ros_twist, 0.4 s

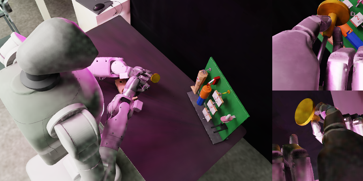R 437 -94 204, 92 -25 -30, -38 -41 -83, 63, tips -57 -60 201, -53 -136 201, -26 -78 97, -6 -81 91, 13 -87 80. L 480 -75 177, 0 -80 60, 30 -57 -76, 9, tips -45 89 188, -46 107 190, -28 80 95, -8 83 91, 11 89 81. Camera -20 -527 1156, 33 39 -86, 77 -64 0

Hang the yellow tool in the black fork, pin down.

right_twist: {linear: {x: 0.026, y: -0.009, z: -0.007}, angular: {x: 0.00, y: 0.00, z: 0.00}}
right_gripper: {position: 0.066}
right_thumb: {thumb_x: 0.000, thumb_y: 0.000, thumb_z: 0.000}
right_index: {index_x: 0.000, index_y: 0.000, index_z: 0.000}
right_middle: {middle_x: 0.000, middle_y: 0.000, middle_z: 0.000}
right_ring: {ring_x: 0.000, ring_y: 0.000, ring_z: 0.000}
right_little: {little_x: 0.000, little_y: 0.000, little_z: 0.000}
left_twist: {linear: {x: 0.000, y: 0.000, z: -0.001}, angular: {x: 0.00, y: 0.00, z: 0.00}}
left_gripper: {position: 0.000}
left_thumb: {thumb_x: 0.000, thumb_y: 0.000, thumb_z: 0.000}
left_index: {index_x: 0.000, index_y: 0.000, index_z: 0.000}
left_middle: {middle_x: 0.000, middle_y: 0.000, middle_z: 0.000}
left_ring: {ring_x: 0.000, ring_y: 0.000, ring_z: 0.000}
left_little: {little_x: 0.000, little_y: 0.000, little_z: 0.000}
